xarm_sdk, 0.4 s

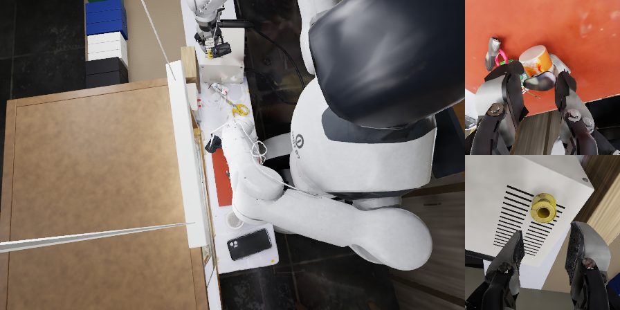R 300 -524 219, 0 0 -100, 97 22 0, 42. L 264 -74 48, 4 17 -98, -62 -77 -16, 28. Camera 318 149 1094, -4 -24 -97, -99 16 0
right.set_servo_cartesian([299.6, -523.7, 219.4, -179.9, 0.0, 102.9])
right.set_gripper_position(300)
left.set_servo_cartesian([263.5, -74.3, 48.5, -170.7, 4.5, -38.1])
left.set_gripper_position(195)

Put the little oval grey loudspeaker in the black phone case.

right.set_servo_cartesian([299.6, -523.9, 219.4, -179.8, 0.0, 102.9])
right.set_gripper_position(298)
left.set_servo_cartesian([261.4, -75.1, 52.9, -171.1, 4.6, -38.1])
left.set_gripper_position(0)
